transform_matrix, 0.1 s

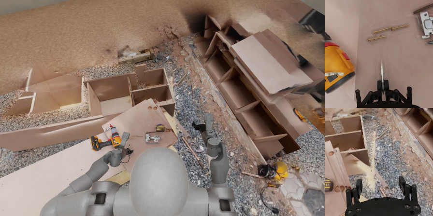R 472 -232 271, 82 9 -56, 12 -99 2, 70. L 329 262 54, 47 -7 -88, -13 -99 0, 5. Camera -3 8 1272, 50 1 -87, 5 -100 1
right matrix: 0.554 0.125 0.823 0.472 0.083 -0.992 0.094 -0.232 0.828 0.017 -0.560 0.271; gripper: 0.070
left matrix: 0.874 -0.133 0.468 0.329 -0.116 -0.991 -0.065 0.262 0.472 0.003 -0.882 0.054; gripper: 0.005

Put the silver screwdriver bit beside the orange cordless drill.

left matrix: 0.874 -0.151 0.462 0.313 -0.135 -0.989 -0.067 0.297 0.467 -0.004 -0.884 0.041; gripper: 0.000
